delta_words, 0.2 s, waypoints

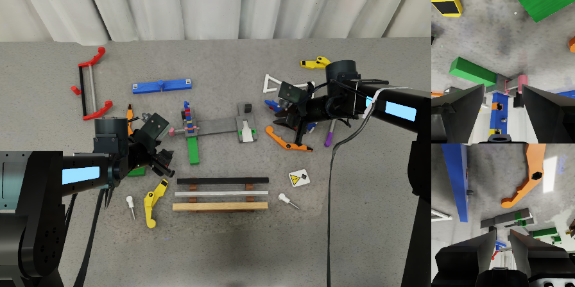R 164 698 352, -65 74 18, -31 -5 -95, 19. L -128 706 272, 43 77 46, -78 6 63, 43. Camera 761, 0 93 38, 100 0 0

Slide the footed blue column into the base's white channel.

R right 42 up 3 away 11 tipaway 1 cw 8 tipright 4 open 7 L right 4 up 4 away 1 tipaway 1 cw 1 open 1
